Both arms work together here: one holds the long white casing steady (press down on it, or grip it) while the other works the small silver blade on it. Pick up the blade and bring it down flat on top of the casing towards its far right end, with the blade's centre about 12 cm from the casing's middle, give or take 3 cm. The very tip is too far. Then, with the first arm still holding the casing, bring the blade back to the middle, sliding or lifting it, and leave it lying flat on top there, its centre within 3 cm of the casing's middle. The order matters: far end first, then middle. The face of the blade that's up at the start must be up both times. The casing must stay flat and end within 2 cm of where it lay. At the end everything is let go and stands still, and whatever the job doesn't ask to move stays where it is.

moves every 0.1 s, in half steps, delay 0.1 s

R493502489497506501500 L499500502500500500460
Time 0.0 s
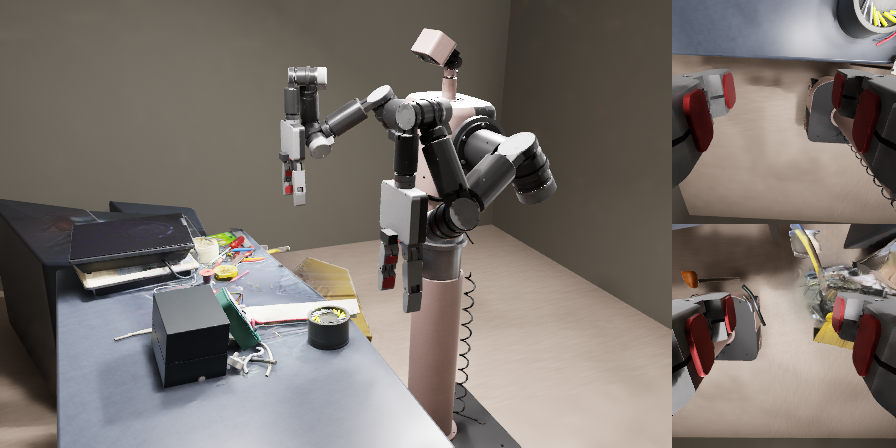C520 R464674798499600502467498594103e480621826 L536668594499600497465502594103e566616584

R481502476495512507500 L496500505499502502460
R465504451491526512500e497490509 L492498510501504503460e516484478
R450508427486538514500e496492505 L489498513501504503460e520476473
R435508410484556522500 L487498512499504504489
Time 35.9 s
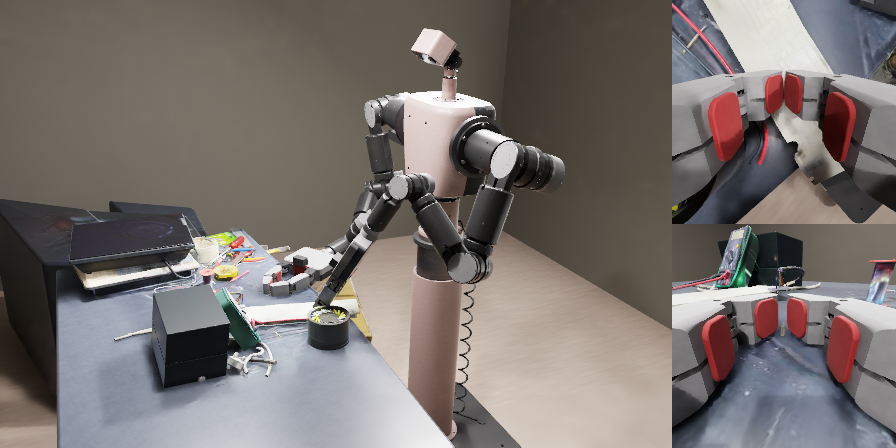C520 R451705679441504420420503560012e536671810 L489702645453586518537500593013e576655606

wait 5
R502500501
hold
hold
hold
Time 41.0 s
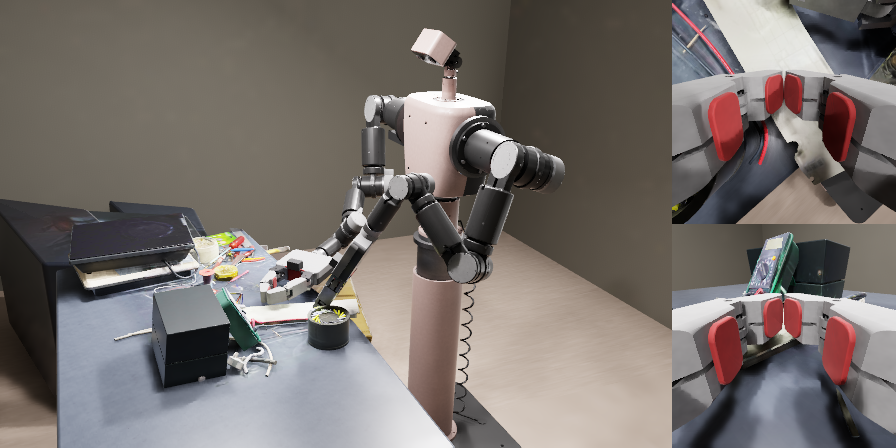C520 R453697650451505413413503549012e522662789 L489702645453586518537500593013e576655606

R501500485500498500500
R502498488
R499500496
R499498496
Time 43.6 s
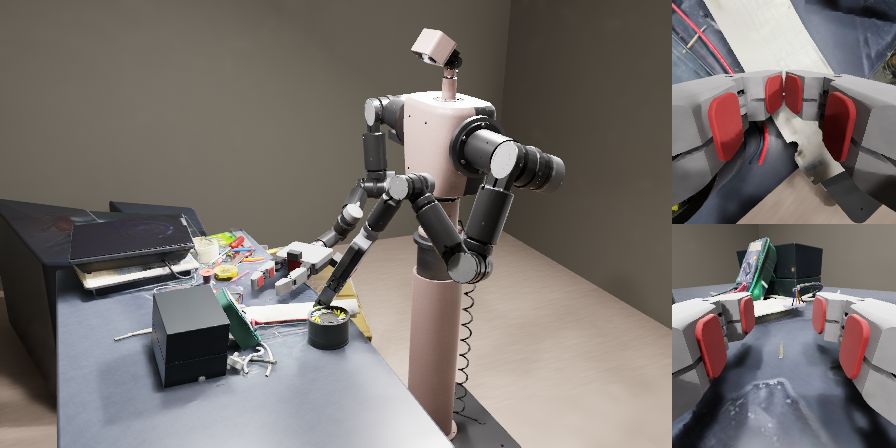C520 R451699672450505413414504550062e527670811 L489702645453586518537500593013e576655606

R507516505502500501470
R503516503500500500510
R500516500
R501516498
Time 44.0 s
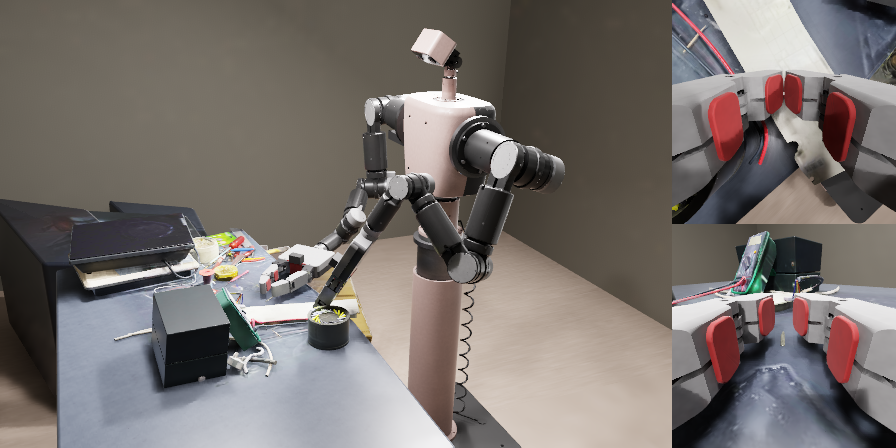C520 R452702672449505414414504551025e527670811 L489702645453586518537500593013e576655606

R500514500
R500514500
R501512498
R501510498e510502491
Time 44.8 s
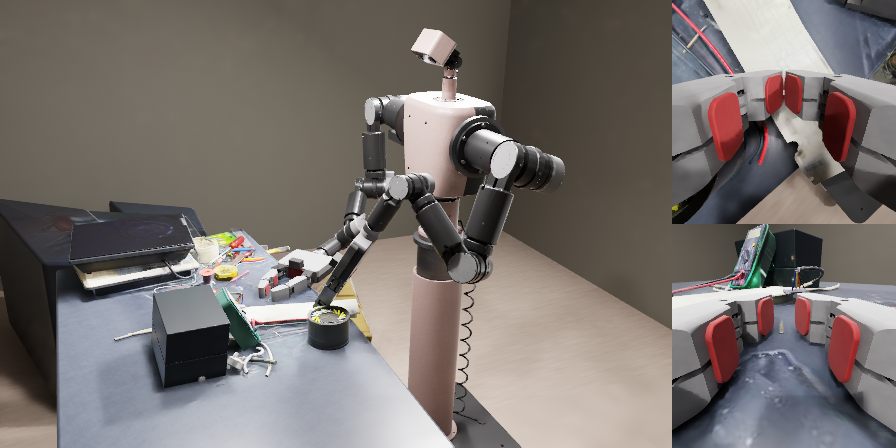C520 R452705672449504414414503551028e526669808 L489702645453586518537500593013e576655606

hold
R502502501500500500494
R502502501502498501494
R500500500502498501491
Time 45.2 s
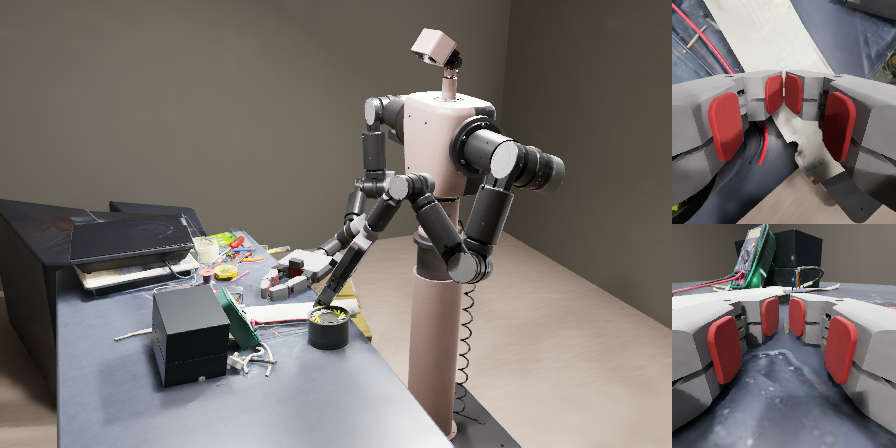C520 R452705672449504414414503551019e526669808 L489702645453586518537500593013e576655606

R500500500500500500490
hold
hold
hold
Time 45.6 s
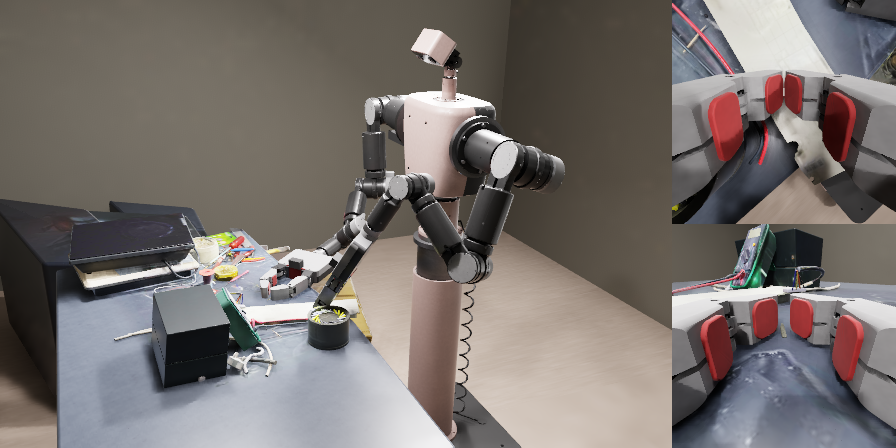C520 R452705672450504414414503550010e526669808 L489702645453586518537500593013e576655606

Re510502497
Re510502497
hold
hold
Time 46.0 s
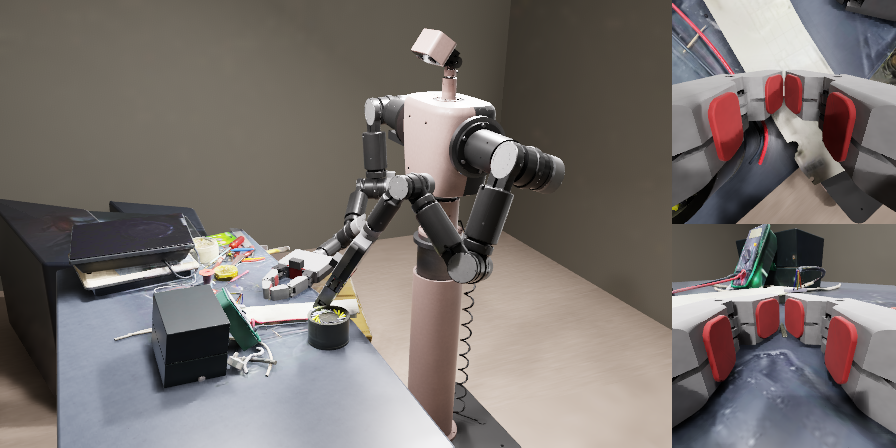C520 R452705672450504414414503550010e527669808 L489702645453586518537500593013e576655606

hold
R501488503
R499474502
R496474488
R494484476
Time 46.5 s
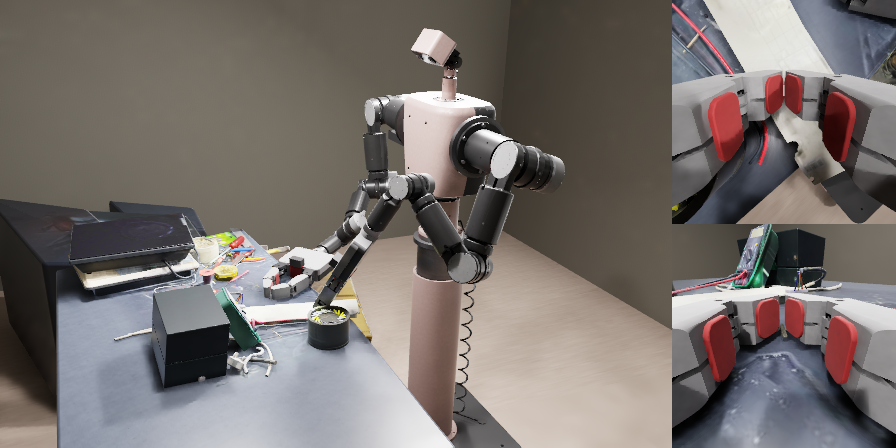C520 R452703672450506414414502550010e528669808 L489702645453586518537500593013e576655606

R494492464500498500500
R491498454
R493504461
R496510475499498502500
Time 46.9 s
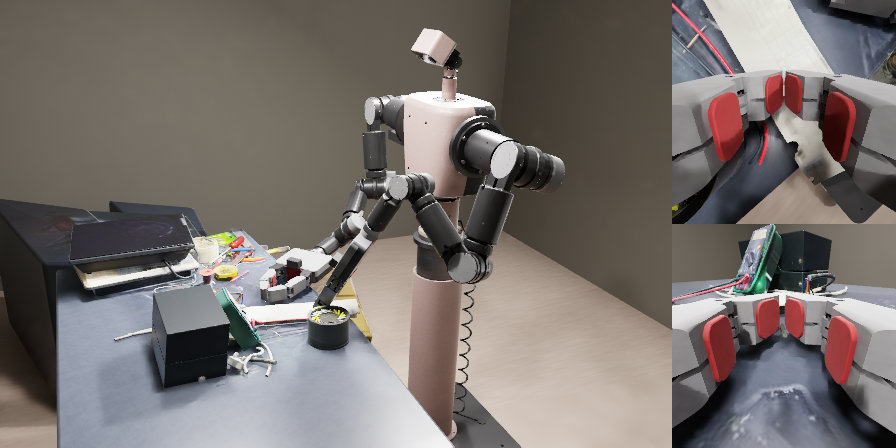C520 R451703665451505413413502550010e526668802 L489702645453586518537500593013e576655606

R498514489
R501514496
R501510498
R501510498
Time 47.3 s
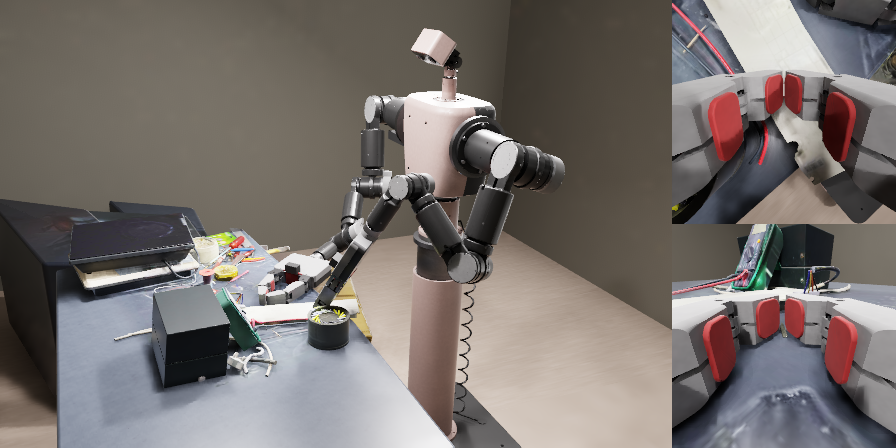C520 R450705663451504413413502549010e522665797 L489702645453586518537500593013e576655606

R501504498
hold
hold
hold
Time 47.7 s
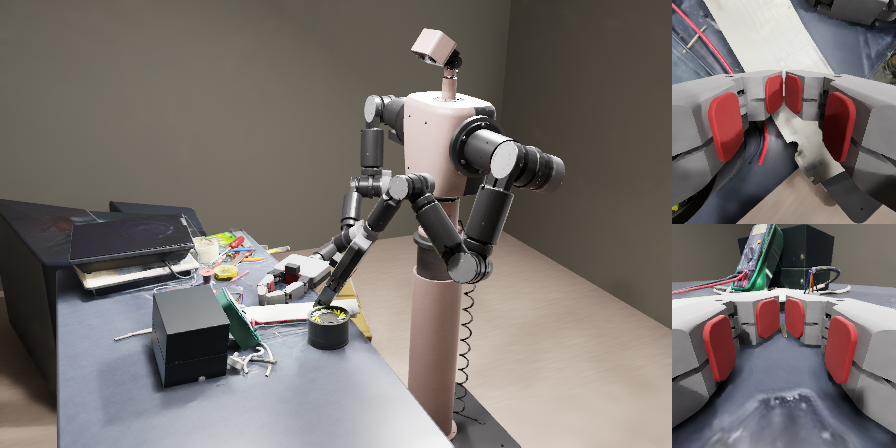C520 R450705662451504413413502549010e521664796 L489702645453586518537500593013e576655606

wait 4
R503482499
R503462499
R501458498
R498452493
R503472475499498497500
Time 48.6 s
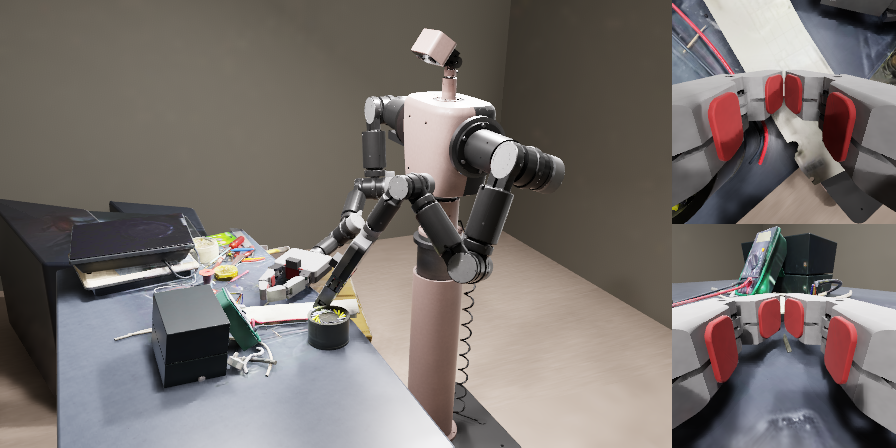C520 R451700662452505413413501549010e525666799 L489702645453586518537500593013e576655606

R507484456
R510494442
R512500436499498497500
R511506453
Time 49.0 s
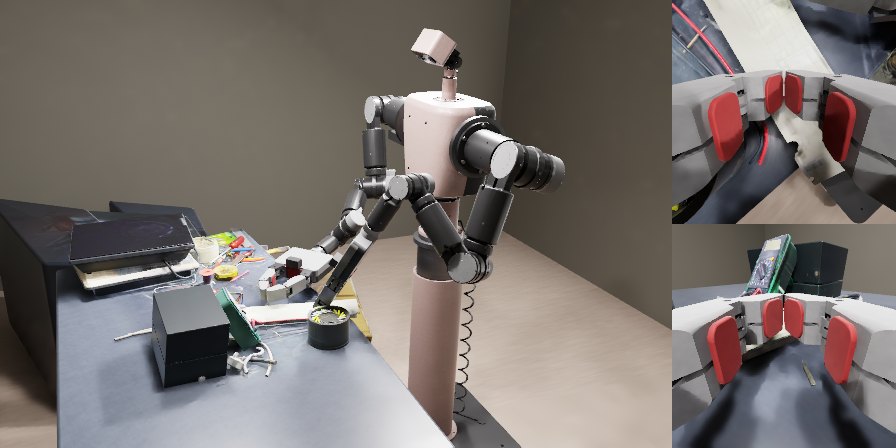C520 R453697652452505412412503548010e525664792 L489702645453586518537500593013e576655606

R506510470
R503512486
R504512495
R503512497
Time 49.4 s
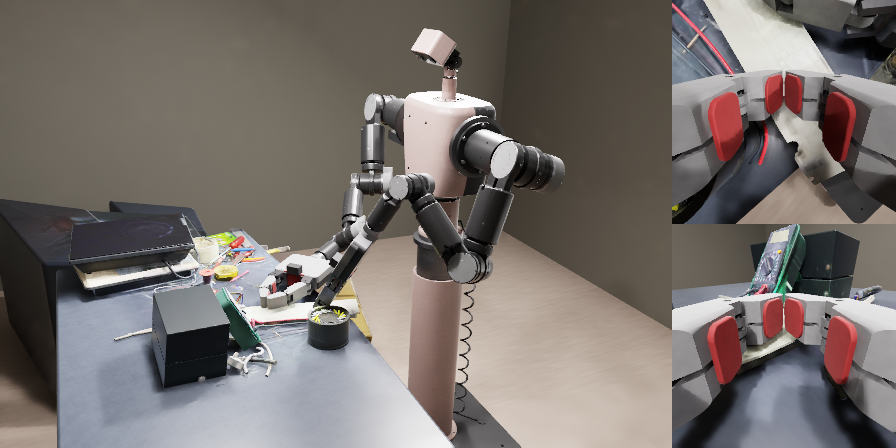C520 R453700647452505412412504548010e521657782 L489702645453586518537500593013e576655606

R503510497
R503506497e501494492
R505502498
R505500498e499506508
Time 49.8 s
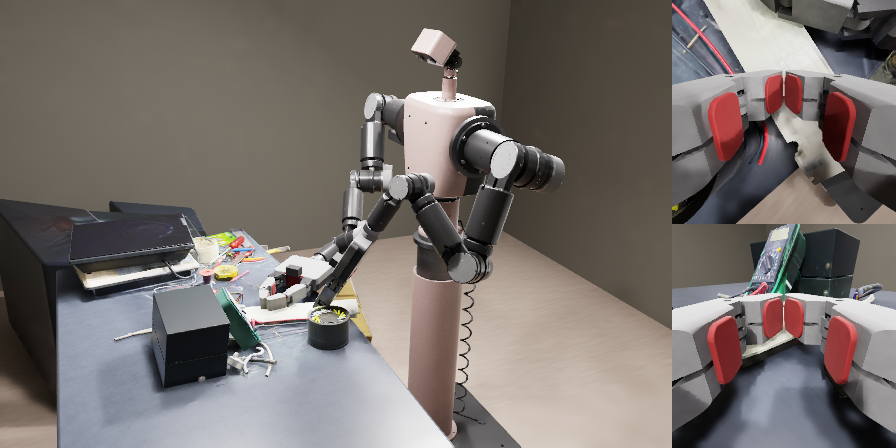C520 R453700647452505412412503548010e520654778 L489702645453586518537500593013e576655606

R503500497e499506508
R503500497
R503502497e499506508
Re499506508
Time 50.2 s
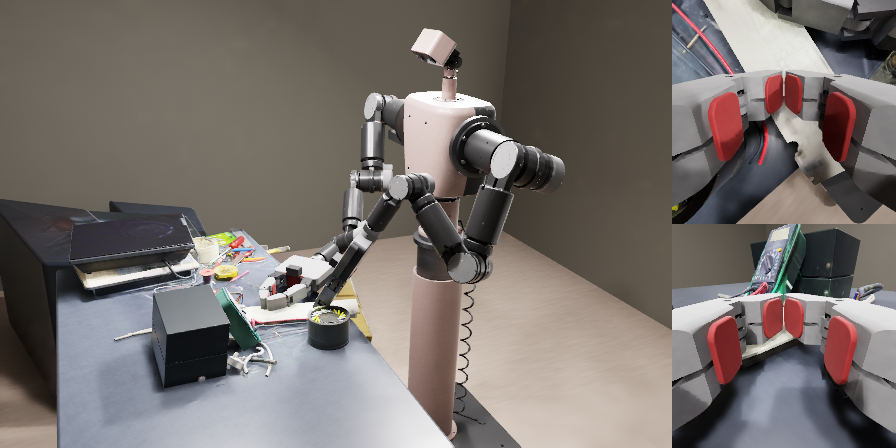C520 R453700647452505412412503548010e520654778 L489702645453586518537500593013e576655606

Re498508512
Re499510515
Re498512516
Re498512516
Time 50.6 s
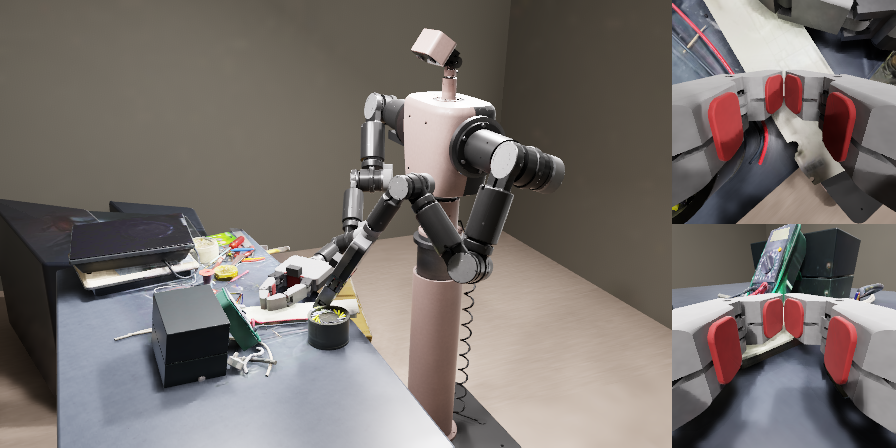C520 R453700647452505412412503548010e521655779 L489702645453586518537500593013e576655606

R503486499500498500512
R503474499500498500512
R498486512503500499524e520540550
R493490521499502497521
R493498531500502500507
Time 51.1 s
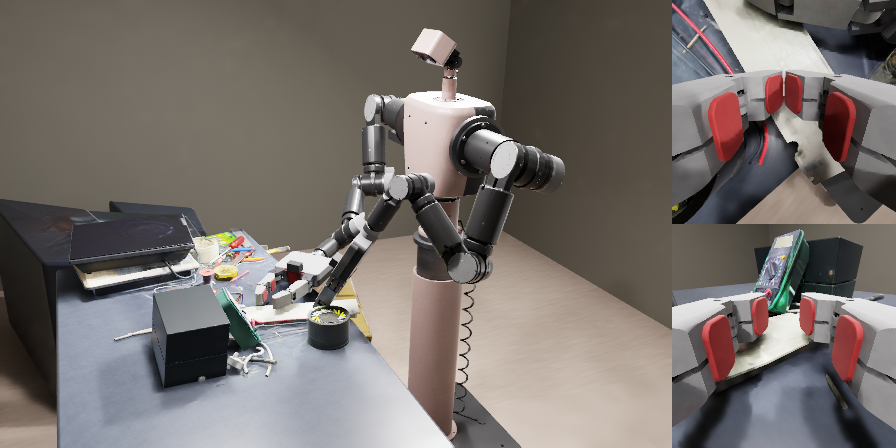C520 R454697647454506412412503547041e524660787 L489702645453586518537500593013e576655606

R491494542
R489496547
R489494549
R492504546
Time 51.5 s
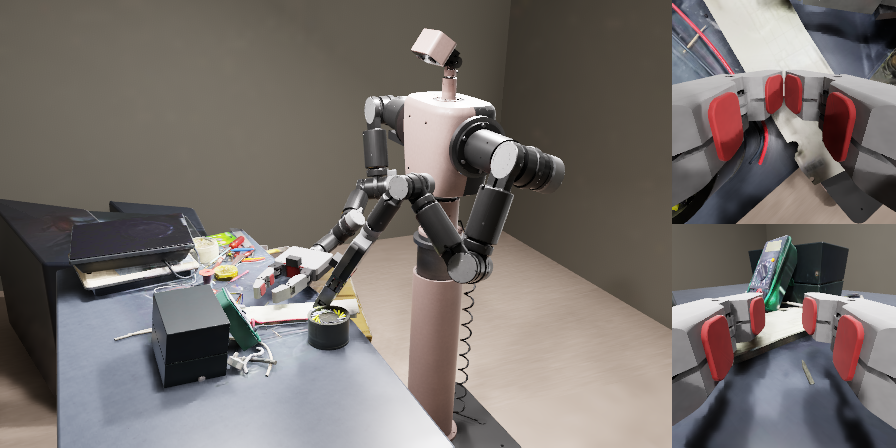C520 R452697657453506412412503547041e528666796 L489702645453586518537500593013e576655606

R491506542500502500500
R494508528
R496508516
R497506508
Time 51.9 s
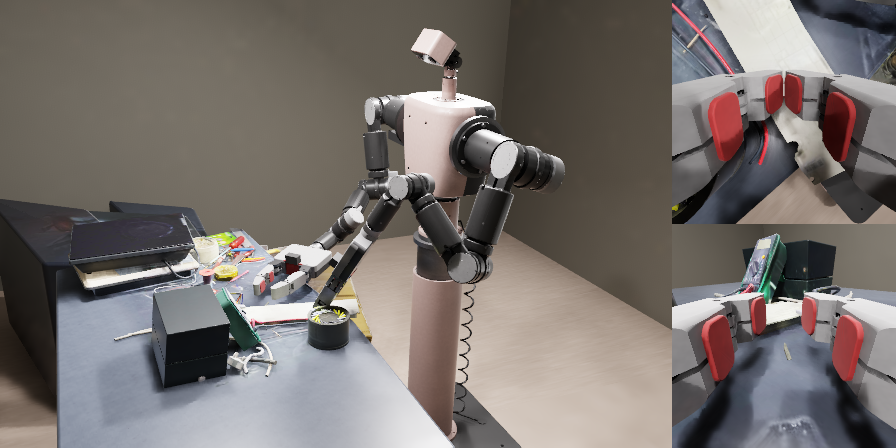C520 R451698663452506412412503548042e529668801 L489702645453586518537500593013e576655606

hold
hold
hold
hold
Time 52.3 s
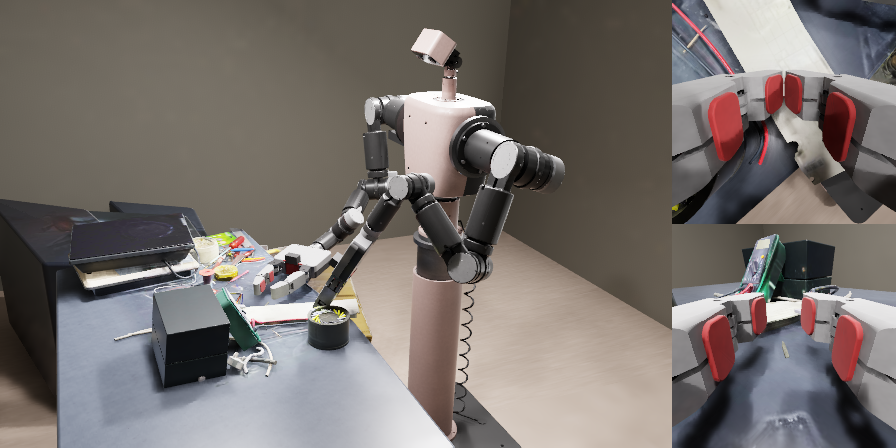C520 R451698663452506412412503548042e529668802 L489702645453586518537500593013e576655606

hold
hold
hold
hold
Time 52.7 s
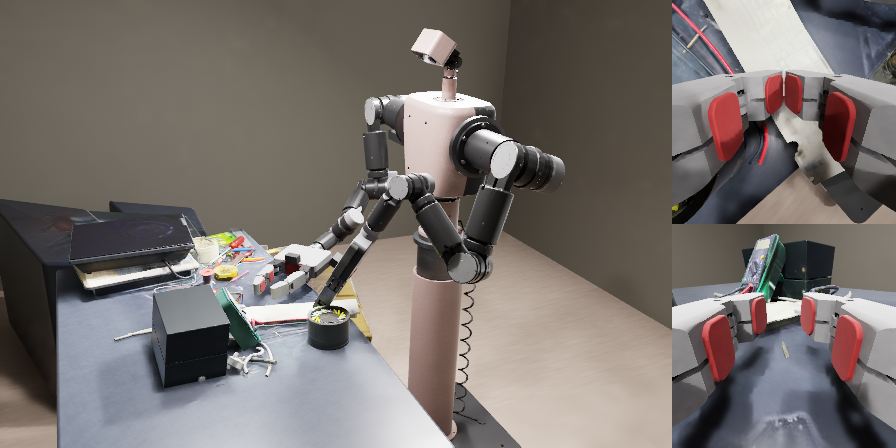C520 R451698663452506412412503548042e529668802 L489702645453586518537500593013e576655606

hold
hold
hold
hold
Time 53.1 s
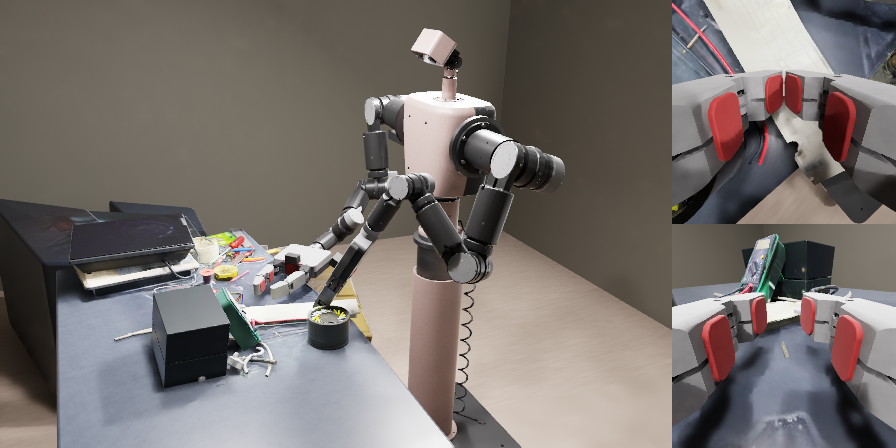C520 R451698663452506412412503548042e529668802 L489702645453586518537500593013e576655606

hold
hold
hold
hold
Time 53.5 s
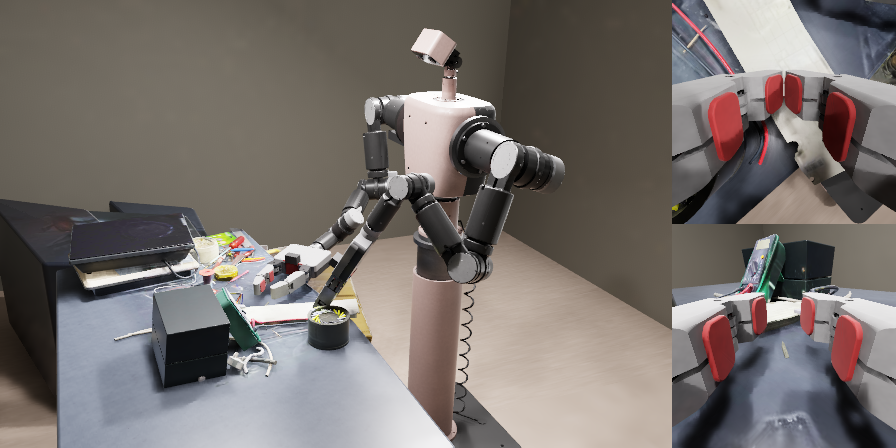C520 R451698663452506412412503548043e529668802 L489702645453586518537500593013e576655606

hold
hold
hold
hold
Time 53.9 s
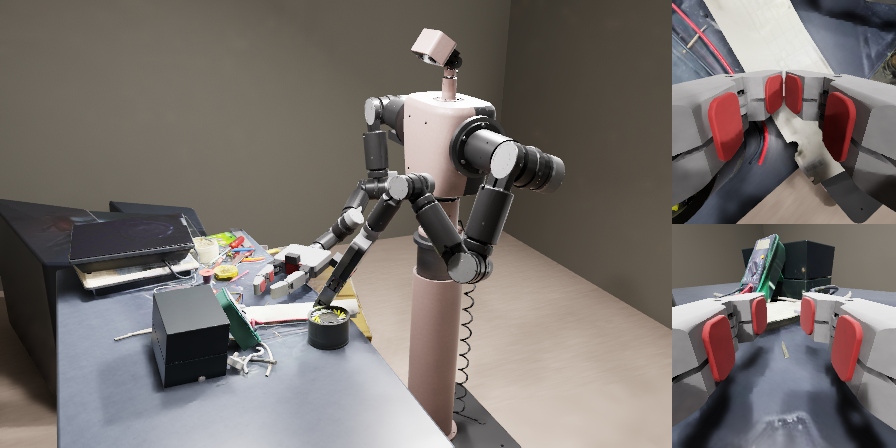C520 R451698663452506412412503548042e529668802 L489702645453586518537500593013e576655606

hold
hold
hold
hold
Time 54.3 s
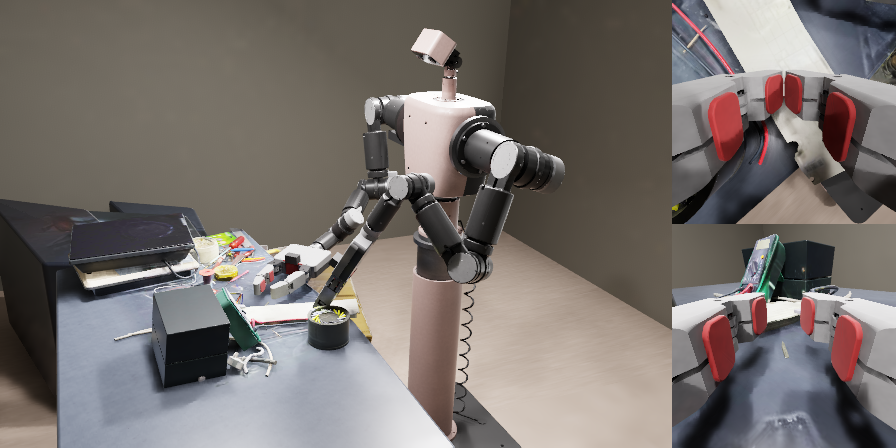C520 R451698663452506412412503548043e529668802 L489702645453586518537500593013e576655606

hold
hold
hold
hold
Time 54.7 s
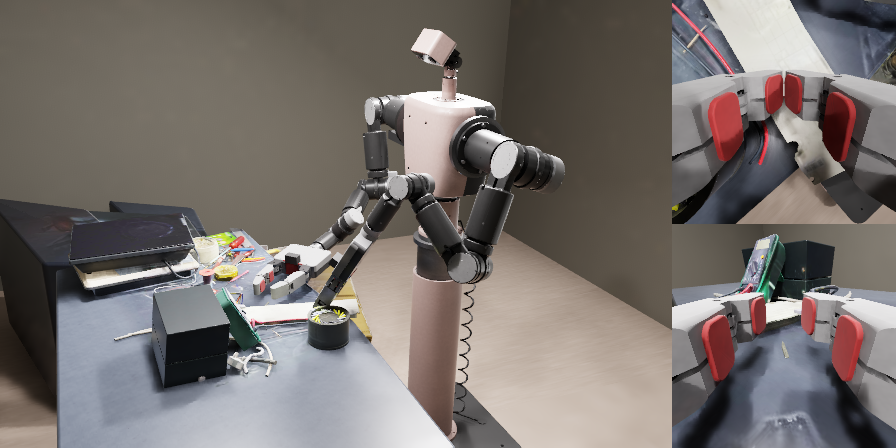C520 R451698663452506412412503548044e529668802 L489702645453586518537500593013e576655606

hold
hold
hold
hold
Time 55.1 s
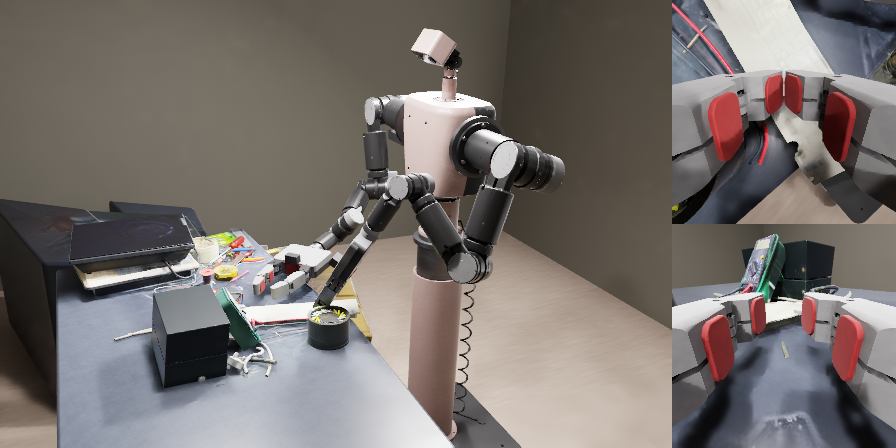C520 R451698663452506412412503548044e529668802 L489702645453586518537500593013e576655606

hold
hold
hold
hold
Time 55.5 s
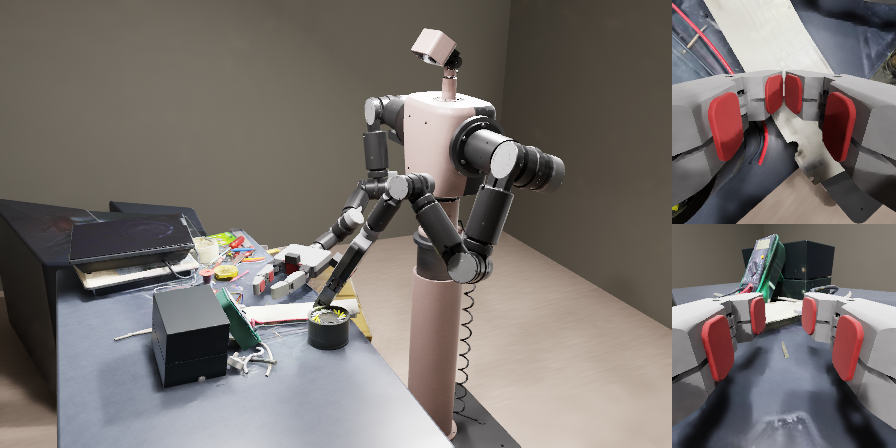C520 R451698663452506412412503548044e529668802 L489702645453586518537500593013e576655606

hold
hold
hold
hold
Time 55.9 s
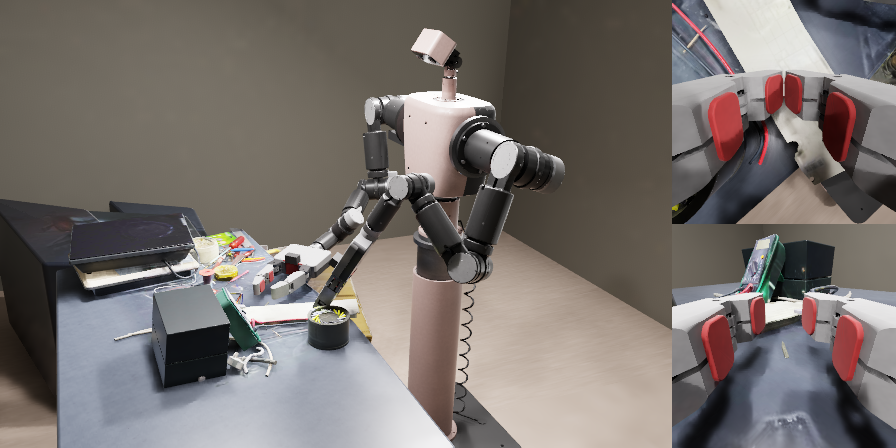C520 R451698663452506412412503548044e529668802 L489702645453586518537500593013e576655606

hold
hold
hold
hold
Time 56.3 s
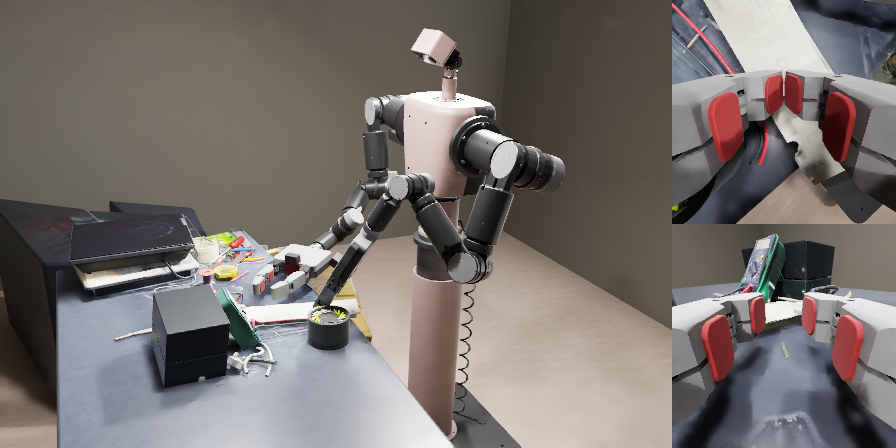C520 R451698663452506412412503548044e529668802 L489702645453586518537500593013e576655606

hold
hold
hold
hold
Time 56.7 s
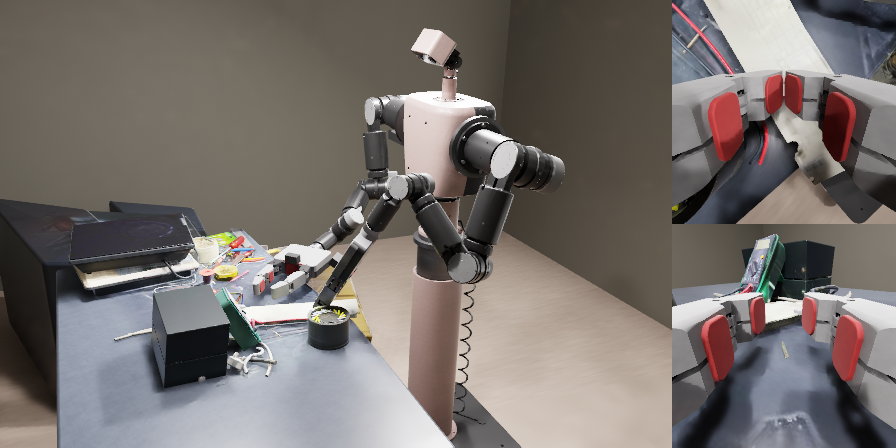C520 R451698663452506412412503548044e529668802 L489702645453586518537500593013e576655606

hold
hold
hold
hold
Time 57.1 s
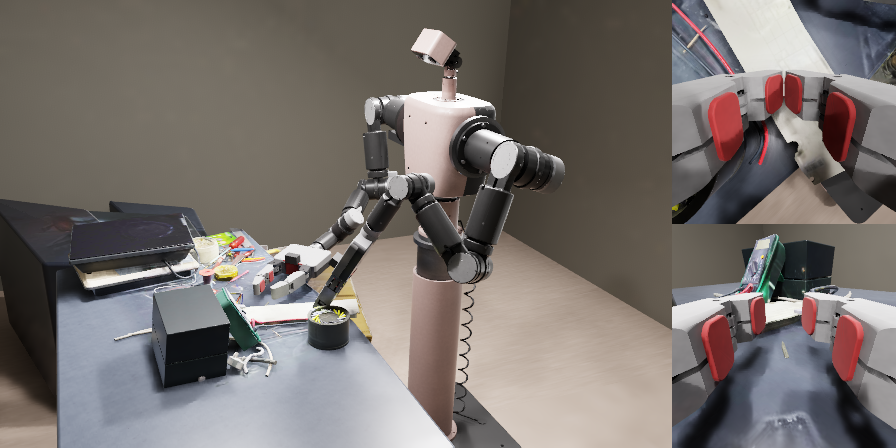C520 R451698663452506412412503548043e529668802 L489702645453586518537500593013e576655606

hold
hold
hold
hold
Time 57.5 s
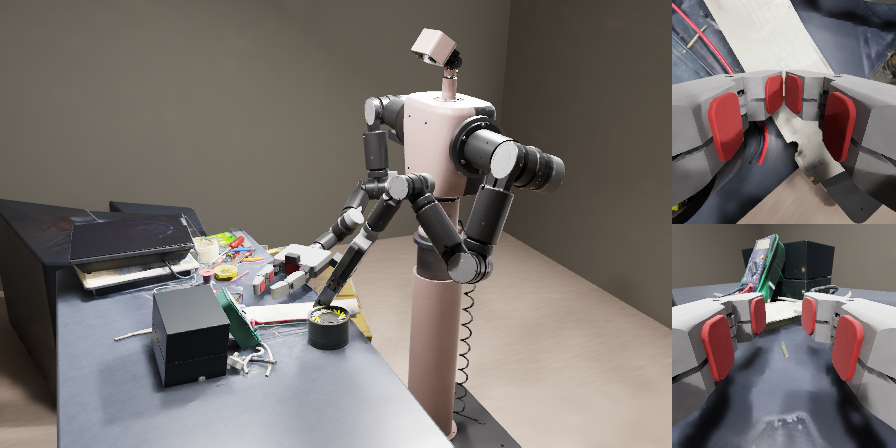C520 R451698663452506412412503548041e529668802 L489702645453586518537500593013e576655606

hold
hold
hold
R502506501500496500486
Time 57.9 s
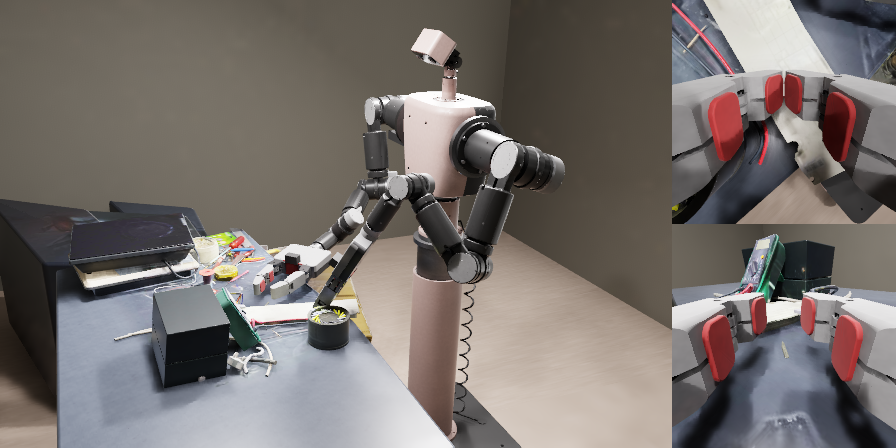C520 R451698663452506412412503548042e528668802 L489702645453586518537500593013e576655606

R503512503500492500488
R504520506499490502500
R505520504499490502500
R504524501502494501500
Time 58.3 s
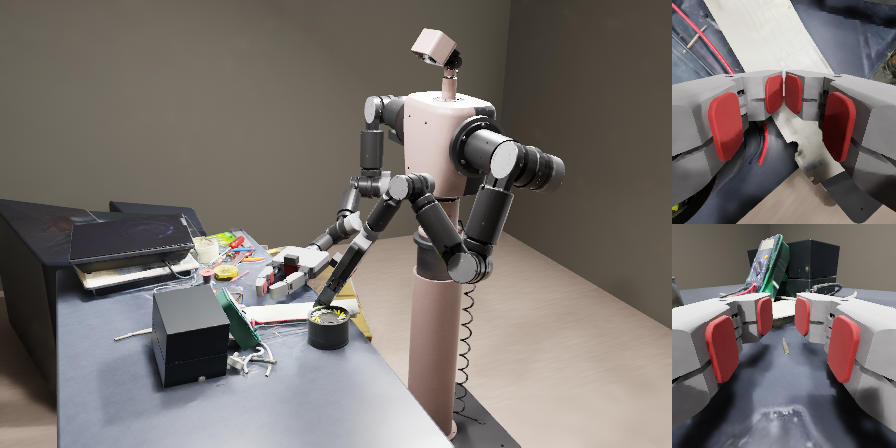C520 R452700664457504410410504543027e520666804 L489702645453586518537500593013e576655606

R499522502
R500518500
R501516498
R501514498
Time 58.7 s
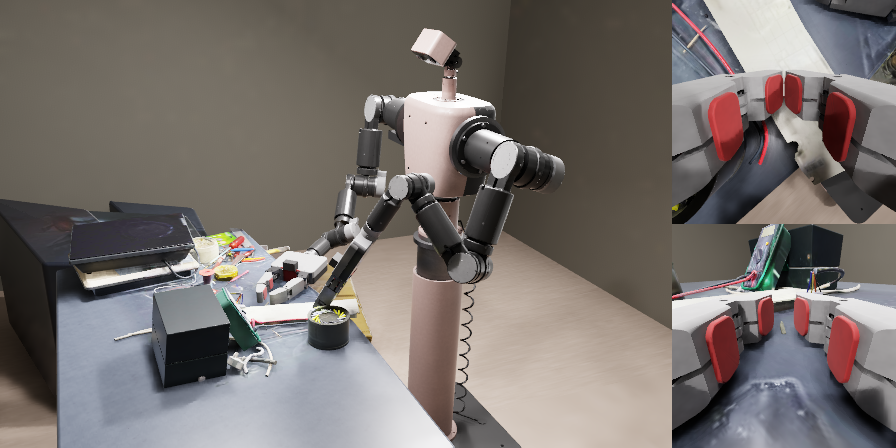C520 R451705665458505409409504542025e516664803 L489702645453586518537500593013e576655606

R501512498500498500505
R500506500
Re510504497
Re510504497
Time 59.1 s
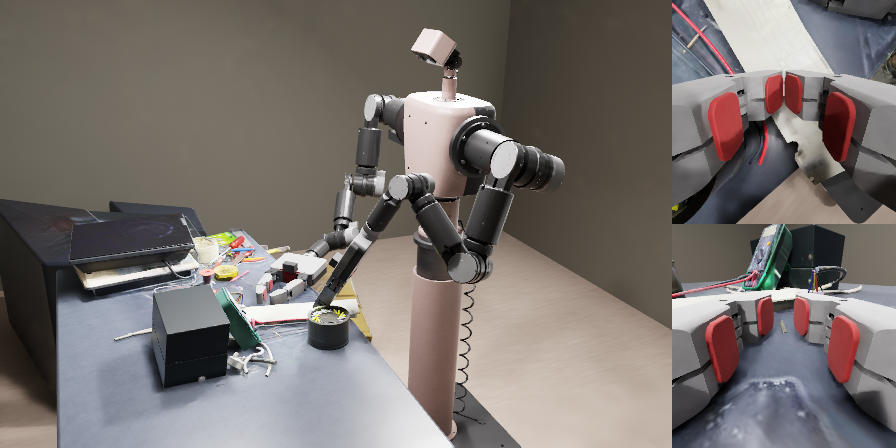C520 R451705664459504409409503541027e515663800 L489702645453586518537500593013e576655606

hold
hold
hold
R500502500500500500494
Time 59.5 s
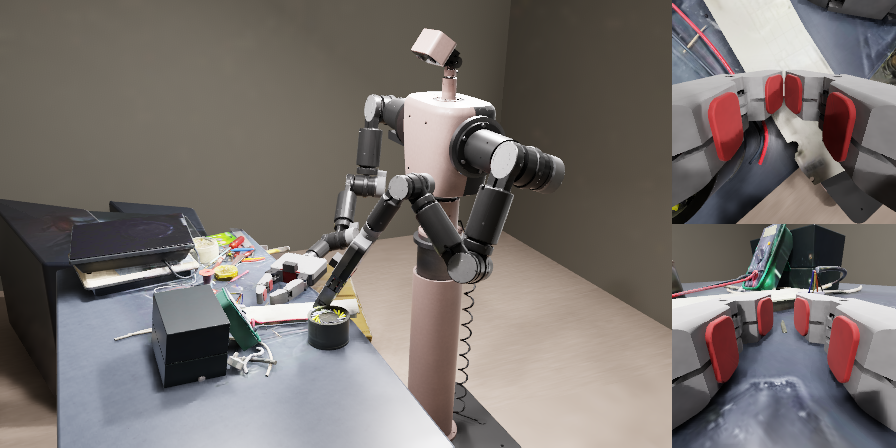C520 R451705664459504409409503541028e516663800 L489702645453586518537500593013e576655606

R502504501500500500494
R502502501499500502492
R500502500502500501491
hold
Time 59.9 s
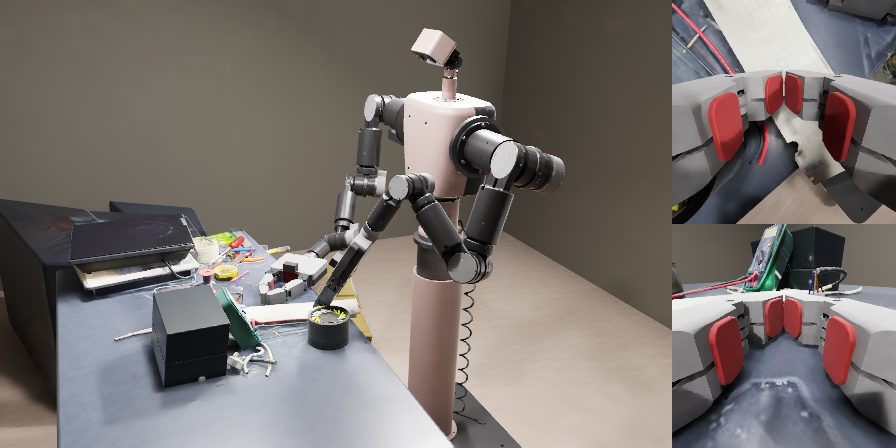C520 R452705664459503409409503541011e516663799 L489702645453586518537500593013e576655606

hold
hold
hold
hold
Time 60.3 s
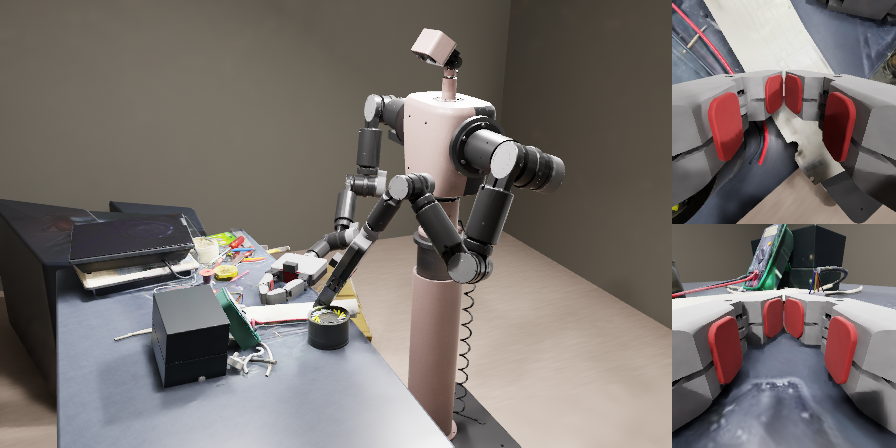C520 R452705664459504409409503541011e517664800 L489702645453586518537500593013e576655606

hold
R502490501
R502478501
R498478499497504501519
R496488501500506500519
R495494496500508500505
